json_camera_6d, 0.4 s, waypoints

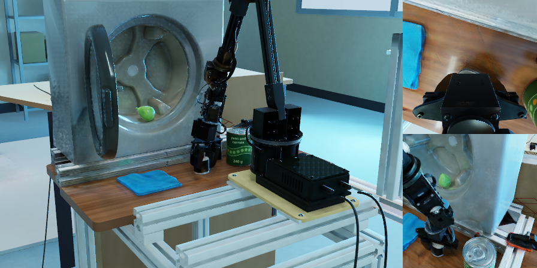R 4 65 1117, -18 95 24, 66 -6 75, 35. Camera 392, 0 -96 -27
{"arm": {"position": [0.004, 0.065, 1.117], "rotation": [-0.729, -0.296, 0.618, 0.660, -0.062, 0.749], "gripper": 0.035}}

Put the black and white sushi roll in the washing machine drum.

{"arm": {"position": [0.003, 0.017, 1.104], "rotation": [-0.729, -0.306, 0.612, 0.657, -0.062, 0.751], "gripper": 0.000}}
